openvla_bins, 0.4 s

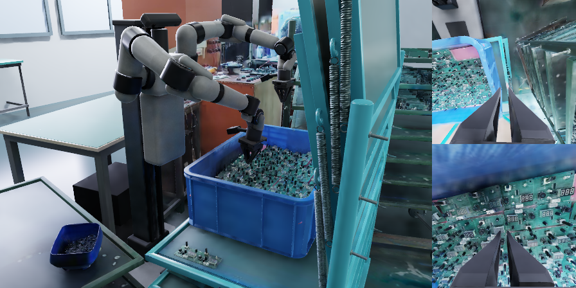R 124 60 1328, -13 90 42, 62 -26 74, 10. L 299 -197 1569, 3 93 36, 62 -30 72, 14. Camera 666, 0 -94 -34

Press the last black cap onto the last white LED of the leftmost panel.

128 128 128 128 128 128 26 128 128 128 128 128 128 38
